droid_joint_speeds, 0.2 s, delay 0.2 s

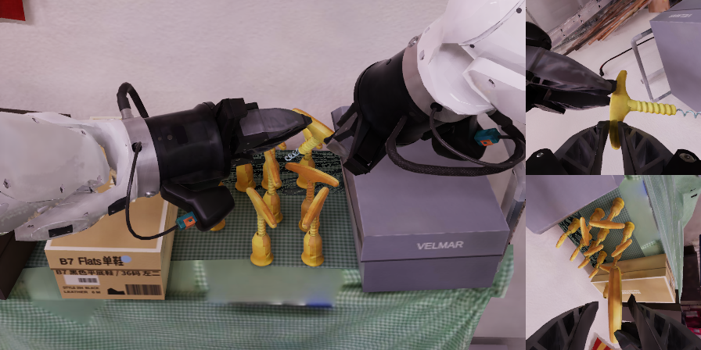R joints 57 -55 -44 -95 -81 -38 -25, 511 -47 312, 47 43 -77, -85 47 -25, 34. L joints -55 -74 81 -101 -9 -11 55, 519 -9 312, 43 -90 -11, 39 29 -87, 14. Camera 14 5 728, 71 3 -70, 3 -100 -2

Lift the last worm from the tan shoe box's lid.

[0.00, 0.00, 0.00, -0.01, 0.00, -0.01, 0.01, 0.59, 0.00, 0.00, 0.00, 0.00, 0.00, 0.00, 0.00, 1.00]
